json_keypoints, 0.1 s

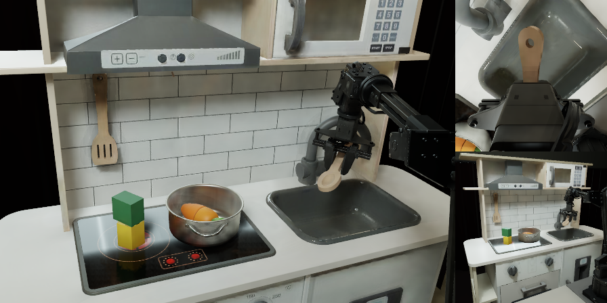R 359 -131 146, 8 0 -100, -80 -60 -6, 16. Camera -171 353 449, 82 -42 -39, -44 -90 4
{"arm": {"points": [349.9, -131.1, 265.7, 373.7, -120.3, 147.1, 344.8, -142.2, 144.9]}}

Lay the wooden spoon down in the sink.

{"arm": {"points": [359.0, -157.3, 227.8, 366.1, -142.4, 108.4, 347.8, -154.6, 107.8]}}
